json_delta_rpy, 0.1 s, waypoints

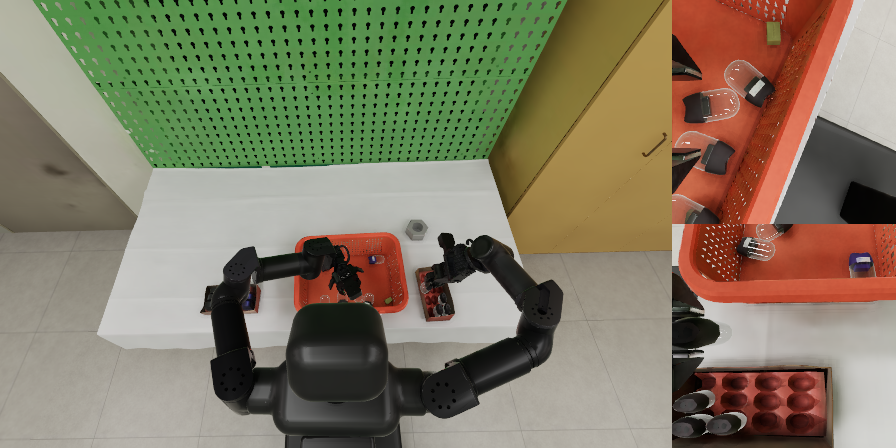R 396 -336 198, -1 28 -96, 4 -96 -28, 24. L 401 -39 132, -14 -23 -96, -44 89 -15, 52. Camera -89 -21 1403, 53 3 -85, 1 -100 -2

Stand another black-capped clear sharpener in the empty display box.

{"right": {"position": {"x": -4.7, "y": -16.4, "z": -1.9}, "rotation": {"roll": -6.0, "pitch": -0.1, "yaw": 0.4}, "grip": 0.00}, "left": {"position": {"x": 0.7, "y": 12.2, "z": -8.7}, "rotation": {"roll": 4.6, "pitch": -3.8, "yaw": -7.6}, "grip": 0.51}}
